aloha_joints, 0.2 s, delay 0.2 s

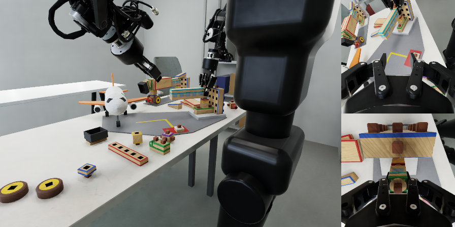R joints 113 -23 -63 97 110 -15 -12, 332 -219 117, 8 13 -99, -84 54 1, 32. L joints -91 59 34 -97 125 27 -28, 318 142 234, 14 -81 -57, -92 10 -37, 50. Camera -131 587 296, 62 -73 -29, -77 -64 0
[-1.593, 1.022, 0.586, -1.692, 2.179, 0.471, -0.481, 0.57, 1.968, -0.399, -1.100, 1.686, 1.922, -0.267, -0.206, 0.37]

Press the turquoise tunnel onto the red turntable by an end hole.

[-1.593, 1.022, 0.586, -1.692, 2.179, 0.471, -0.481, 0.59, 1.948, -0.400, -1.100, 1.680, 1.915, -0.251, -0.206, 0.00]
